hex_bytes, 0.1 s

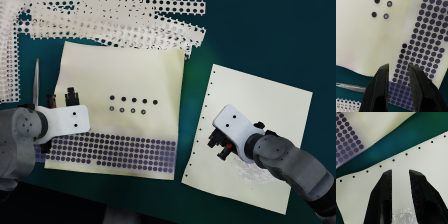R 104 782 98, -48 80 37, 64 3 77, 18. L -193 757 113, 27 94 19, 14 16 -98, 20. Camera 864, 0 98 17, 100 0 0

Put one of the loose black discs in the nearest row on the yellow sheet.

8197FE8017F67FF7FCC5E83280D8B376F7408B6C50
